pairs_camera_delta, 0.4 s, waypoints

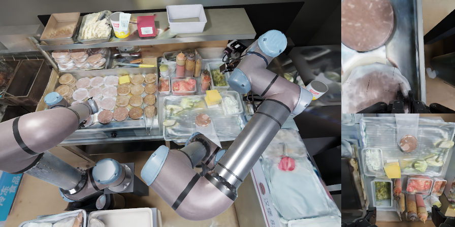R 292 -201 803, -2 1 100, -100 9 -2, 88. L -581 75 1117, 2 49 87, -1 87 -49, 10. Camera 1025, -2 -49 -87

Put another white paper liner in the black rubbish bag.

L: position x=+0 y=-5 z=-17 grip=-10
